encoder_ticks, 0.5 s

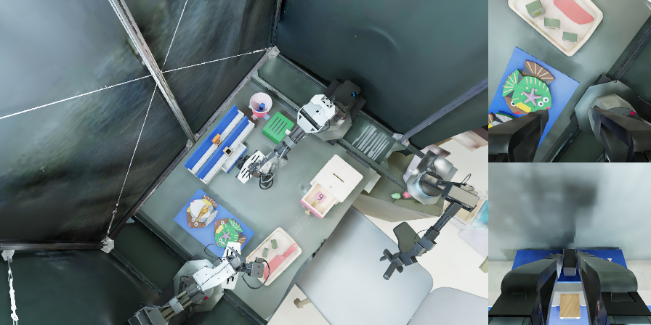R joints -11 25 13 -39 52 -75, 189 -52 29, 50 1 -87, 0 100 1, 14. L joints -17 -34 31 0 92 42, -44 296 232, -1 0 -100, -51 86 0, 52. Camera -40 195 1511, 14 -17 -97, -78 -62 -1
1922,2332,2191,1609,2640,1190,14,1859,1665,2399,2045,3097,2527,52

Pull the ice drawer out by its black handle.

1990,2324,2213,1622,2666,1247,0,1859,1665,2399,2045,3097,2527,52
